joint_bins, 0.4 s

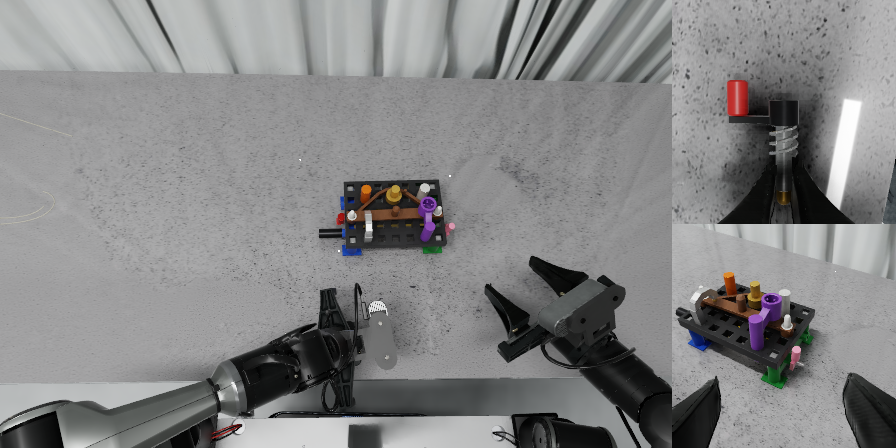R joints -10 34 -30 55 46 -67, 213 -191 166, 79 47 -39, 53 -85 4, 67. L joints -66 81 -50 4 43 11, 144 25 15, 21 -34 -92, -97 -20 -14, 8. Camera 61 52 740, 37 0 -93, 2 -100 0

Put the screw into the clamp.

159 159 101 123 118 194 170 137 119 94 118 168 139 0
